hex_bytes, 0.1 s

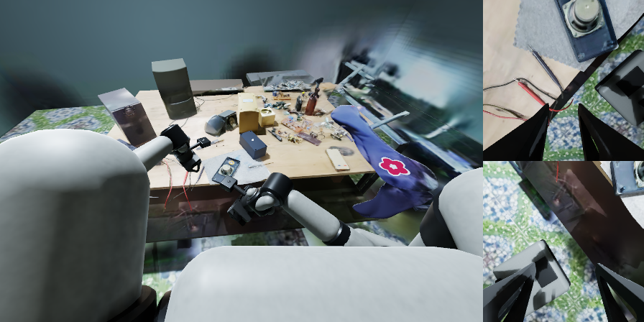R -11 548 299, -40 88 25, 54 1 84, 74. L -201 538 486, 13 97 22, 68 7 -73, 36. Base. Camera 655, 0 72 70, 100 0 0

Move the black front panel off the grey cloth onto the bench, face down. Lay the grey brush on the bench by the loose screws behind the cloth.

8008008008008008003038008008008008008009A38348217F3
